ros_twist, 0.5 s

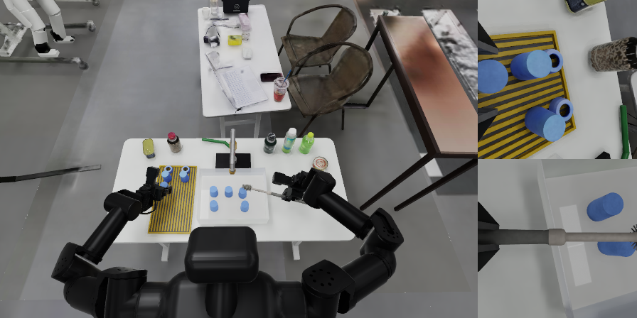R 439 -265 116, 6 28 -96, 98 -19 0, 15. L 507 317 75, 62 -16 -77, -26 -96 -1, 57. Camera -7 -29 1252, 49 -1 -87, -1 -100 1

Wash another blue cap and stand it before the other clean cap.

right_twist: {linear: {x: 0.000, y: 0.000, z: 0.000}, angular: {x: 0.00, y: 0.00, z: 0.00}}
right_gripper: {position: 0.000}
left_twist: {linear: {x: -0.092, y: -0.192, z: 0.092}, angular: {x: 0.11, y: 0.12, z: 0.12}}
left_gripper: {position: 0.062}
